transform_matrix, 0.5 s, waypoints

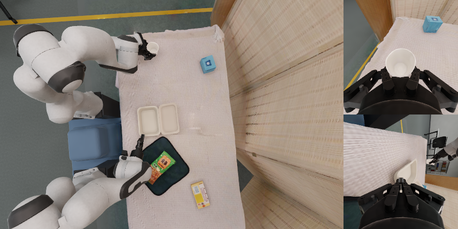R 325 11 58, 23 78 -59, 17 56 81, 2. L 434 555 79, 64 19 -74, 29 -96 0, 58. Camera 508 61 1140, 1 7 -100, 100 -9 1
right matrix: -0.959 0.171 0.225 0.325 0.283 0.562 0.777 0.011 0.006 0.809 -0.587 0.058; gripper: 0.002
left matrix: 0.709 0.287 0.644 0.434 0.214 -0.958 0.191 0.555 0.671 0.003 -0.741 0.079; gripper: 0.058

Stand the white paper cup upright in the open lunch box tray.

right matrix: -0.959 0.171 0.225 0.325 0.283 0.562 0.777 0.010 0.006 0.809 -0.587 0.058; gripper: 0.000
left matrix: 0.711 0.286 0.643 0.433 0.216 -0.958 0.187 0.554 0.670 0.006 -0.743 0.085
